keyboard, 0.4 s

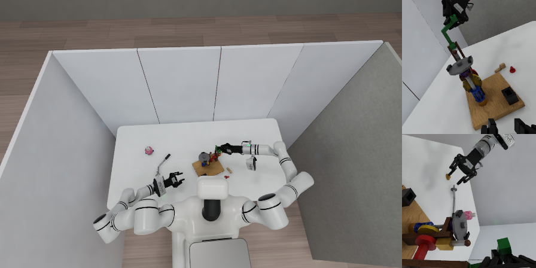R 117 1112 509, -92 34 18, -32 -93 16, 10. L -108 1248 384, 76 43 50, 29 46 -84, 32. Camera 1356, 1 88 48, 100 -1 0

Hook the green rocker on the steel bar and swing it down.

R> a13 f5 s7 i7 l13 x10 L> x1
